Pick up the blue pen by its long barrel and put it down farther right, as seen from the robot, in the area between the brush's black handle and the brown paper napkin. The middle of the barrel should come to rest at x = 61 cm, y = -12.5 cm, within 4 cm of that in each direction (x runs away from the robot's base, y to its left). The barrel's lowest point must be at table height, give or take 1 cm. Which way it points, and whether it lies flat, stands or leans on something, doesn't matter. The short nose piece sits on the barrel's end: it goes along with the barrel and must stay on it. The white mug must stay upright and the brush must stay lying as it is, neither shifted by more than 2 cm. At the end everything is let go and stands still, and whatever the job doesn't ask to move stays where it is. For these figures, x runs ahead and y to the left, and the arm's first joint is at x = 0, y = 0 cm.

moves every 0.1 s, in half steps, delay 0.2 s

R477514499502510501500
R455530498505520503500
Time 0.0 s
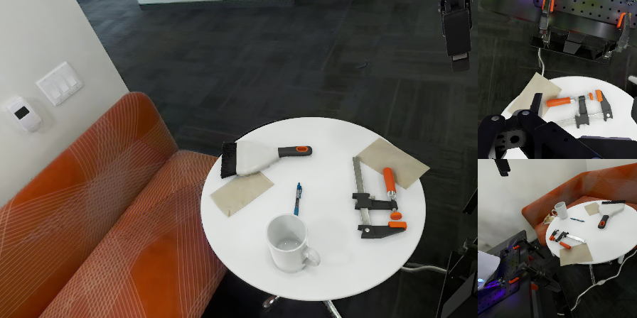C546 R577582363531594487462499408088e651478311

R432546497507530505500
R417558494508534503500
R411562495506536502500
R409562496506538502500
R407562497505538503500
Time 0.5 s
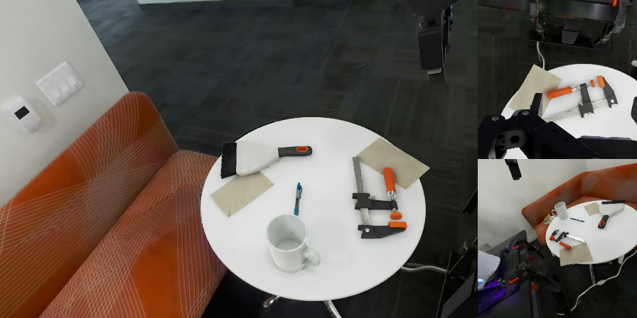C546 R568589363526596487449502414088e645478314

R409562498507538505500
R410562497507540505500
R411564495508540503500
R414564494508540503500
R414568494505540503500
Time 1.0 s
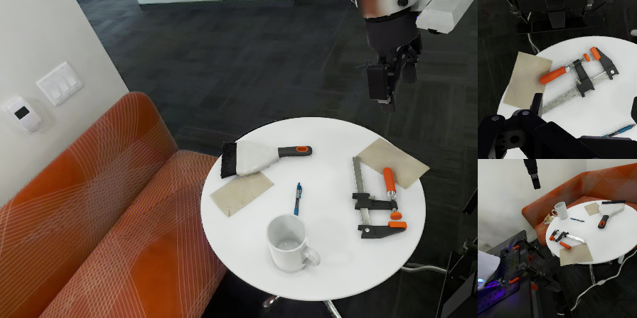C546 R554601363521597487431505428088e633480320

R414570494505540503500
R416570496505538503500
R417572497507538505500
R419574495507540505500
R419574495507540505500
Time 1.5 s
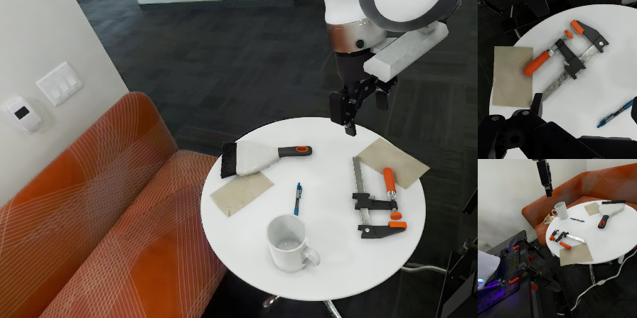C546 R540614362515598488417506445088e621484325

R421576495505540503500
R421578495505540503500
R423580496505540503500
R425582497505540503500
R426584498508540503500
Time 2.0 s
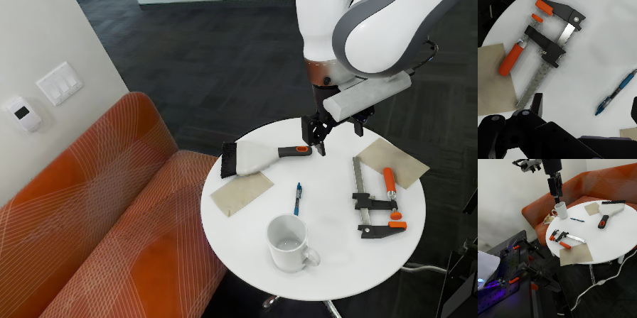C546 R529626362510599490407506464088e610489329

R428584499508538503500
R430586500508538503500
R433588502508540503500
R434590504508540503500
R441588505508538503500
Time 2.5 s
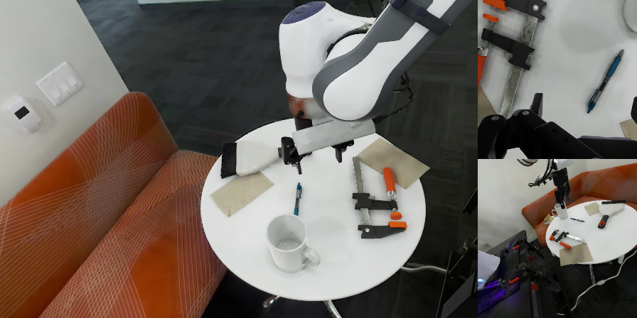C546 R518640361505600493401504486088e598498332

R446582504508534503500
R453572504506530502500
R461560504505526503500
R468546505503522502500
R475538505503518502500
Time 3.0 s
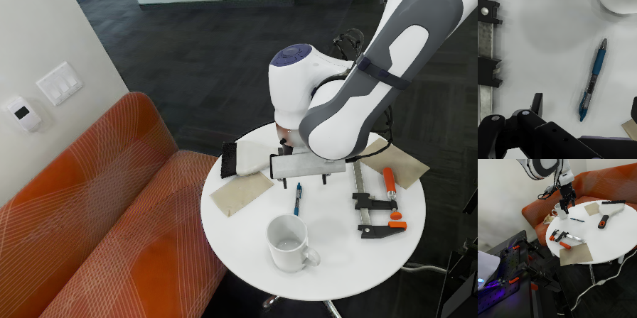C546 R508655360502600497400502507088e587509332

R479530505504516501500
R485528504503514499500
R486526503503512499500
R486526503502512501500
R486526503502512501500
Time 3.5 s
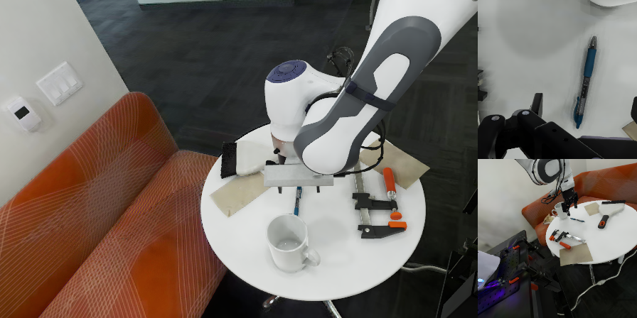C546 R506660361501600499401501514088e583513331

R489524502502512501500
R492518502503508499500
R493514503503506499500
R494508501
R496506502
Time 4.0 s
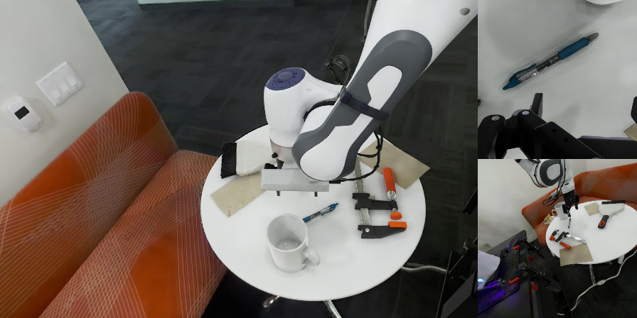C546 R504663361500600499402500518088e581516331

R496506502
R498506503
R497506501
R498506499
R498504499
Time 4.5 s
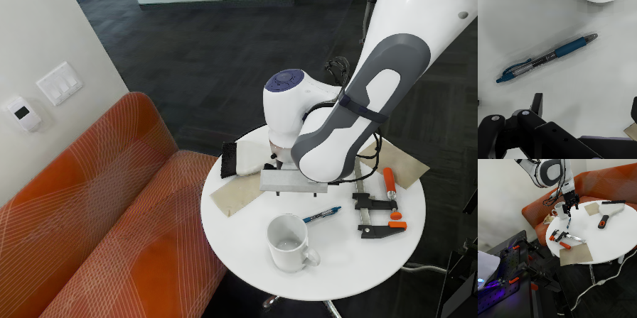C546 R504663361500600500402500519088e581516330

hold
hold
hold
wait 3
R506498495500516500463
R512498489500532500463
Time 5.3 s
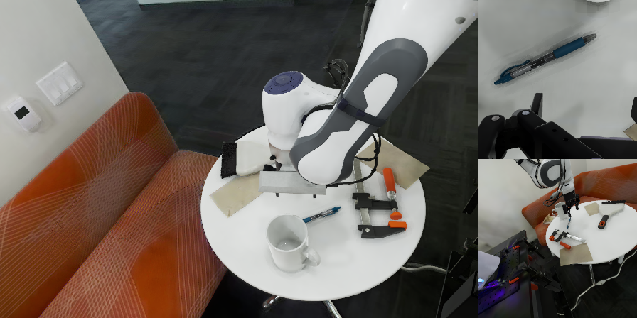C546 R504664361501600500402500520088e580517329

R520498485500542500466
R525500481500548500476
R529498479500550500485
R532496478500550500495
R534492479500550500500
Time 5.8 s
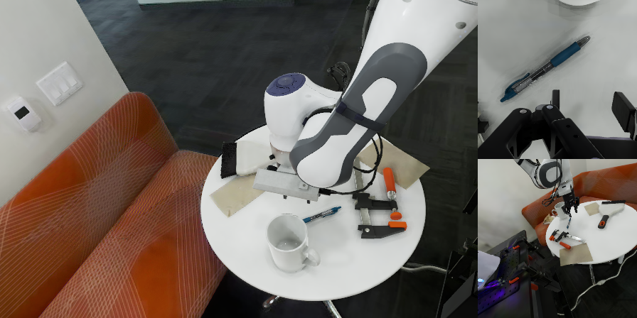C546 R505665360500600500409500541054e580517327

R536490479500552500500
R536486479500552500500
R537484477500552500500
R536486476498552499500
R536488476498552499500
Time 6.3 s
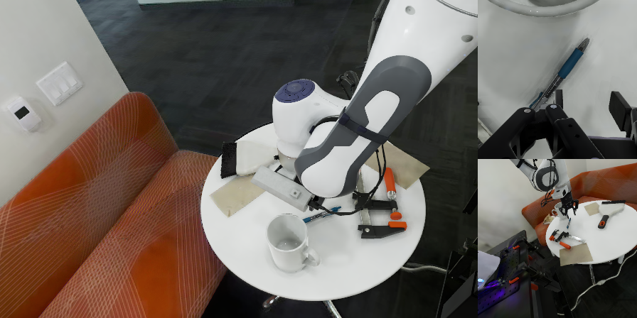C546 R508667357500600500429500571051e579516322

R535492478498552499500
R534496479500552500500
R530502482500550500500
R527508485500548500500
R522516489500534500500
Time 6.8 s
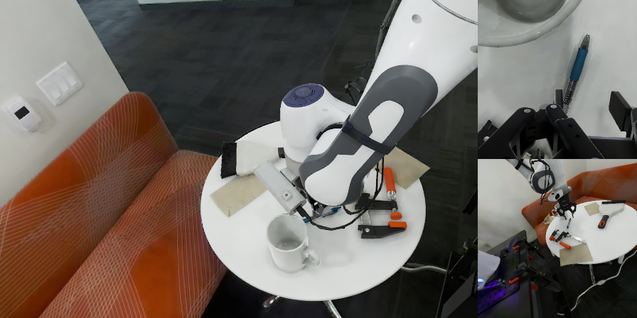C546 R512668354500600500457500590051e579516318

R519524494500520500500
R515528496501508498500
R512524496
R508522496
R502520494
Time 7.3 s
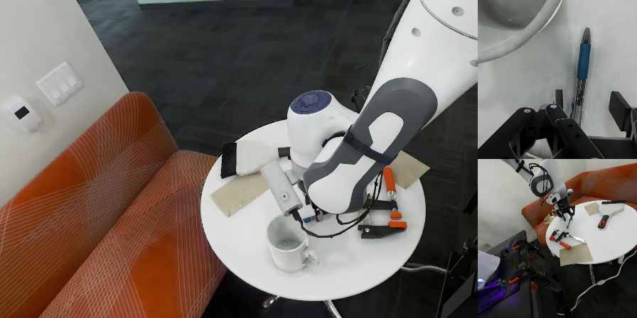C546 R514671353500600500470500595051e578517316

R499520494
R497518493
R496518492
R497518491
R497514491
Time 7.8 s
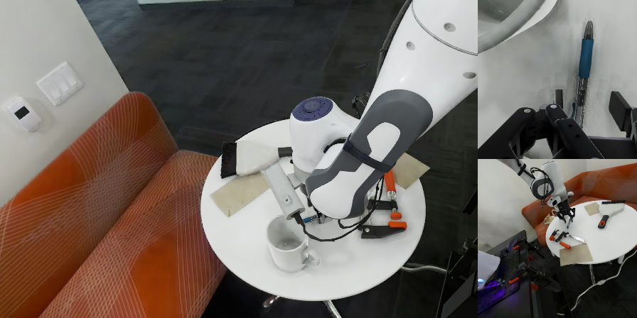C546 R515674353501600501470499595051e577519316

R497510491
R496508492
R496504492
R497504493
R499502497
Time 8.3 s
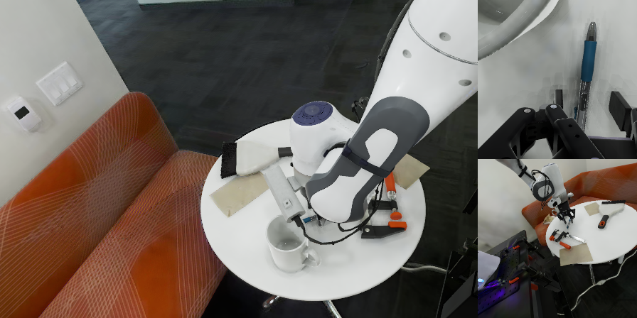C546 R515676352501600501470499595051e576521316

hold
hold
hold
hold
hold
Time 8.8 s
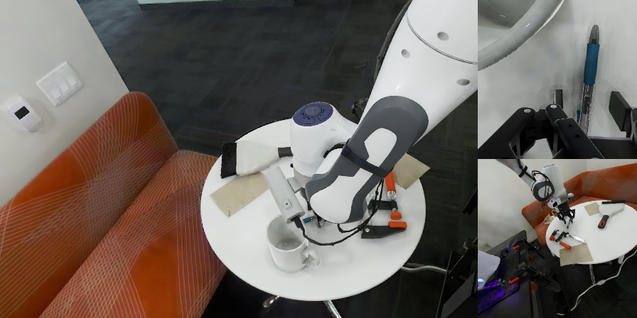C546 R515676352500600500471500596051e576521317

hold
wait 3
R500498500500498500460
R500498500500498500460
R500498500500500500460
R500498500500500500461
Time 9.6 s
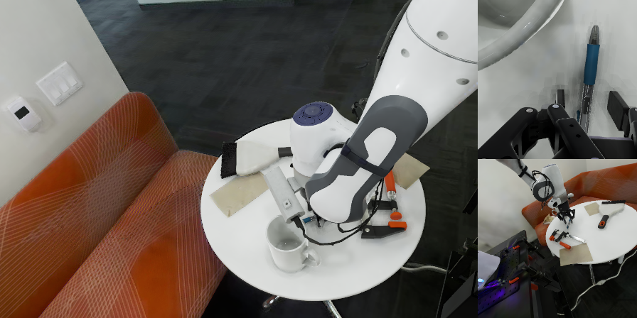C546 R515676352500600500470500596044e576521317

R500498500500500500470
R500498500500500500480
R500500500500500500489
R500500500500500500491
R500500500500500500491
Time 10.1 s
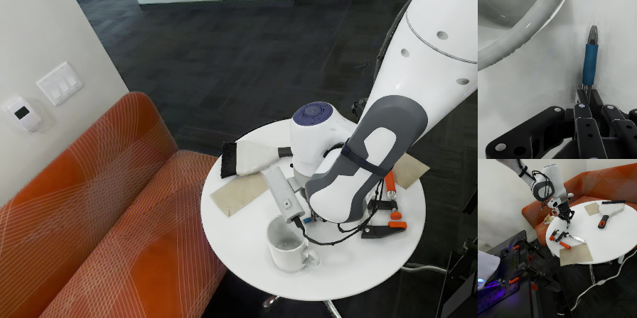C546 R514676352500600500470500595009e576520317

R500500500500500500491
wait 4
R502482501
R502464501
R506434519
R515406535
R532410556499504497491
R546422568498508496491
R554442573496512495491
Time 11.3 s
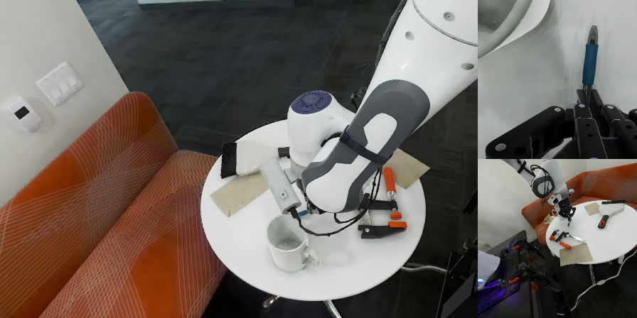C546 R512670356498600501471499596009e578518318

R556462577496514495491
R556474582496514495491
R551480581496514495491
R548482579496514495491
R542484580496516495491
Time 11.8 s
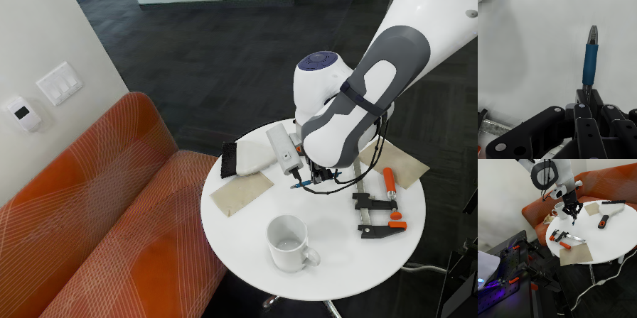C546 R519661372498600501479498598009e582512323

R536484578497516498491
R534488581497516498491
R532492585496516499491
R532498585494516498491
R529506588494516498491
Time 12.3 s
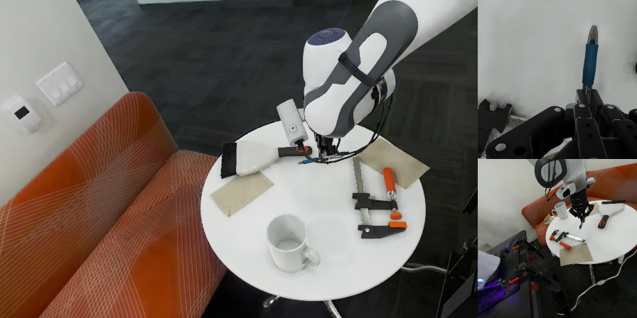C546 R526660389499600502489498599009e584512330

R527512589497516498491
R525518587497516498491
R523528586497514498491
R523534583497514498491
R517534570497512498491
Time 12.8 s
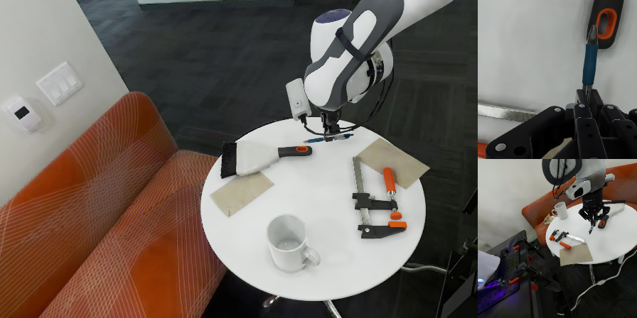C546 R533659408499600501499499600009e585515339

R512544554497508498491
R506550541
R502552528
R498542518
R494538508
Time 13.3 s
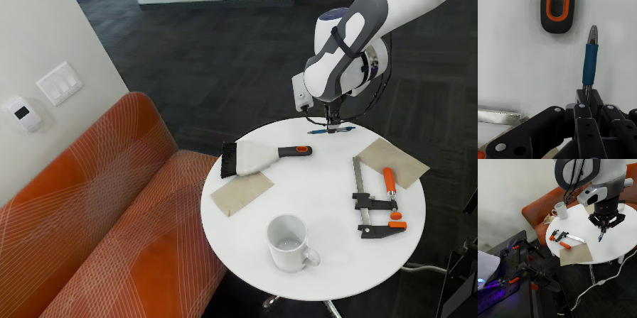C546 R537666419500600502504498600009e584521345

R492534504
R492530502
R493530503
R493528503
R494528501
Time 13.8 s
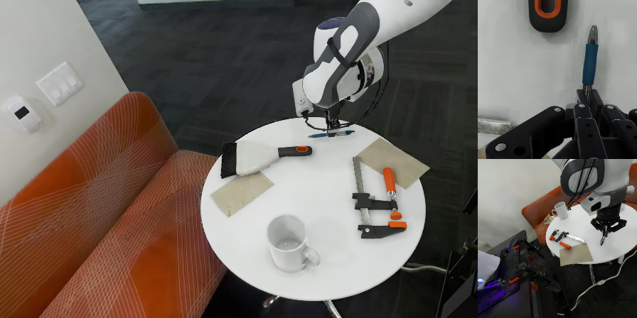C546 R537670420501600501504499600009e582525347

R494528501
R494524501
R495520504
R495514504
R495510504
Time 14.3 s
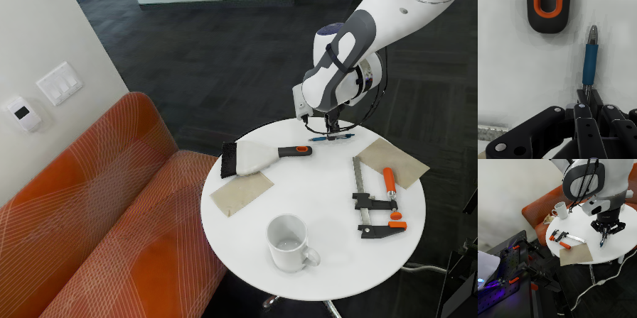C546 R537674419501600500504500600009e581528348

R495508504
R493508503
R496508502
R498508503
R499504502
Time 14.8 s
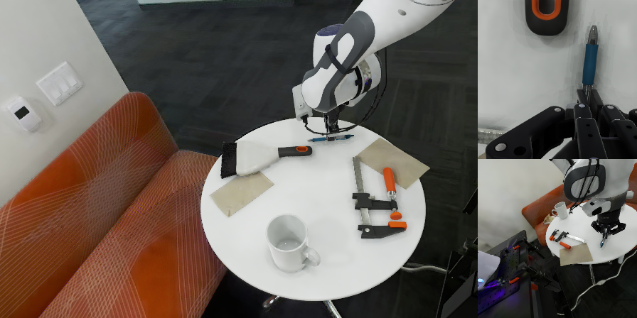C546 R537675420501600500505500600009e581529348

hold
hold
hold
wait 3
R501498498500500500522
R501498498500500500522
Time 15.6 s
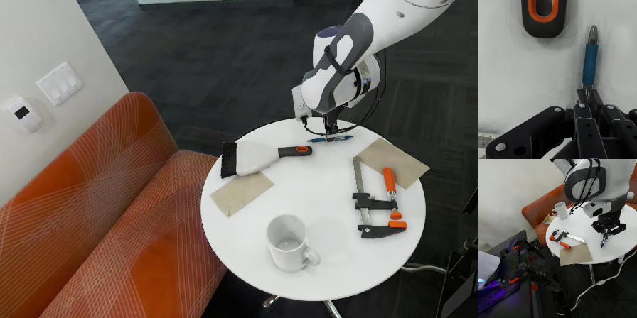C546 R536675420500600500505500600009e581530349

R501494498500500500535
R501490498500500500526
R501472498500500500526
R501456498500500500517
R502424497500500500526
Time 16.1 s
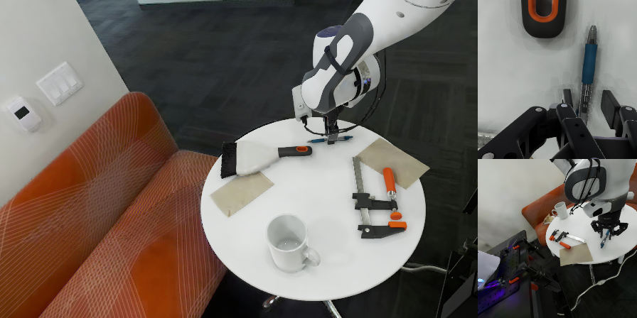C546 R536675420500600500505500600040e581529349

R506396495498500499518
R513382487498500496534
R520374482496500495525
R523392477497500493516
R527412475497500493508
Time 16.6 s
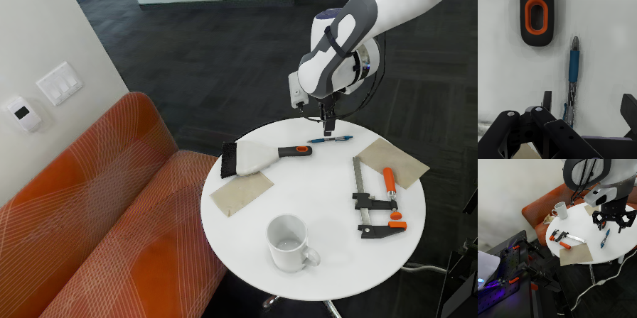C546 R533661423497600501505499600081e584522346

R529444476497502491500
R530468477497502491500
R528484480498502492500
R527490482500502490500
R523490484498502492500
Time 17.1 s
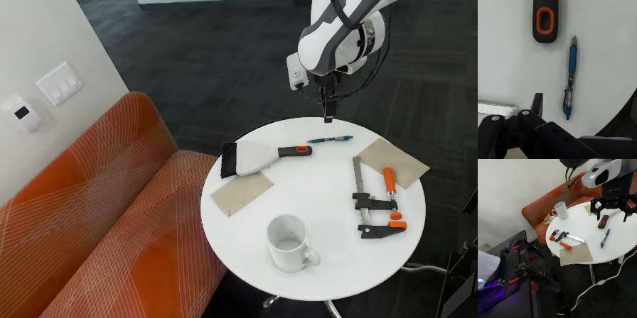C546 R533652422496600500504500600088e587515343

R522488486500502493500
R516486487499504494500
R511488491
R506490495
R504496498
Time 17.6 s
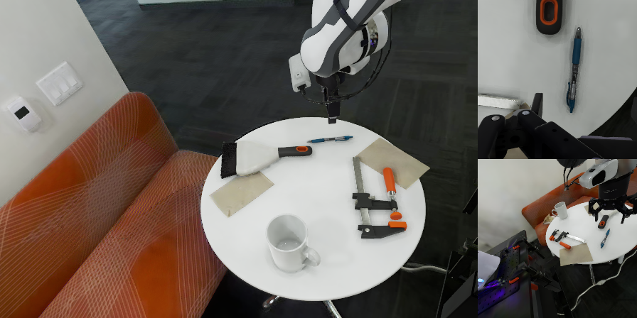C546 R536651420500600500504500600088e587514342

hold
hold
R498504503
R496502502
R496502502
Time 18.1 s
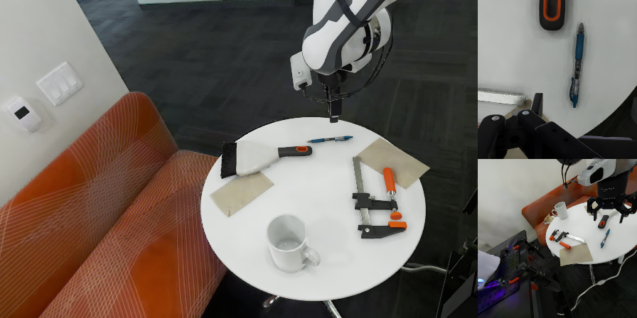C546 R537650420500600500505500600088e588513342

R496502502
R496502502
R496502502
R496502502
R496502502
R496502502
R496502502
R496502502
R496502502
R498504503
R499504502
R499504502
R499504502
R499504502
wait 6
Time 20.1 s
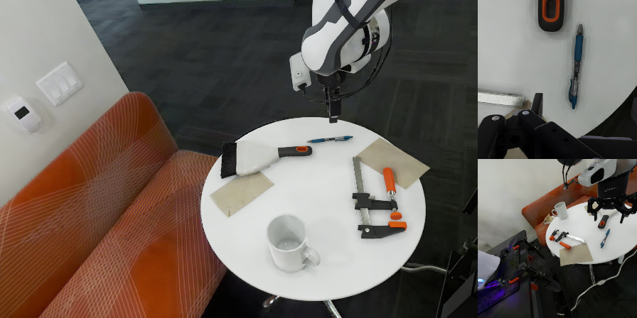C546 R536650420500600500505500600088e587513342

hold
hold
hold
hold
hold
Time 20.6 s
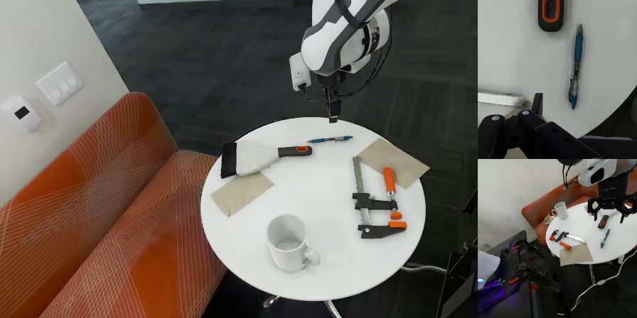C546 R536650420500600500505500600088e587513342

done
